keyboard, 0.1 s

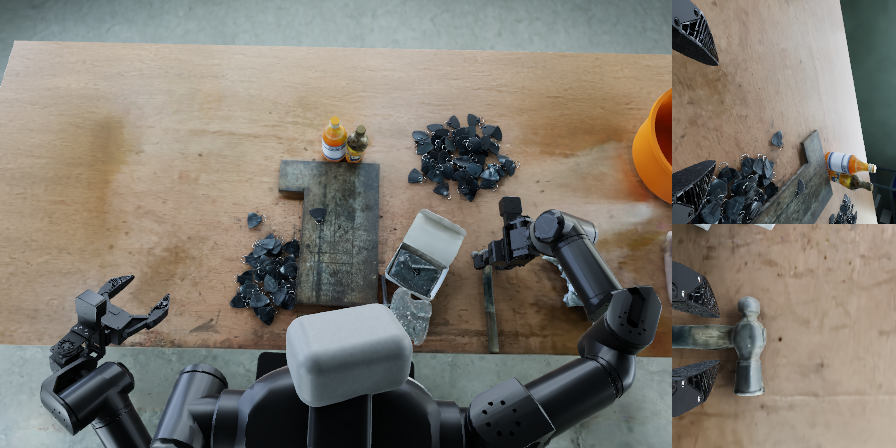R 439 1250 318, 0 100 -1, 100 0 -3, 43. L -420 1074 232, 35 58 74, 90 2 -44, 92. Camera 1271, 1 94 34, 100 -1 0

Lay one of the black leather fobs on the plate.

R> r7 s1 L> d5 f2 w5 e3 j1
